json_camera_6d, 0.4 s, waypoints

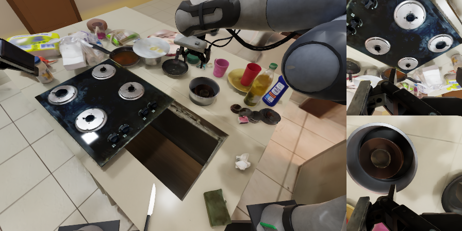R 103 -260 768, 1 55 83, -87 -40 28, 88. L -347 -93 326, -12 8 99, -99 5 -13, 88. Camera 1077, 5 -58 -81
{"right": {"position": [0.103, -0.260, 0.768], "rotation": [-0.490, 0.729, -0.477, -0.871, -0.401, 0.282], "gripper": 0.088}, "left": {"position": [-0.347, -0.093, 0.326], "rotation": [0.060, 0.995, -0.075, -0.991, 0.050, -0.125], "gripper": 0.088}}

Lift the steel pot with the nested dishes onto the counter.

{"right": {"position": [0.111, -0.257, 0.765], "rotation": [-0.489, 0.733, -0.473, -0.871, -0.386, 0.303], "gripper": 0.088}, "left": {"position": [-0.347, -0.093, 0.326], "rotation": [0.060, 0.995, -0.075, -0.991, 0.050, -0.125], "gripper": 0.088}}
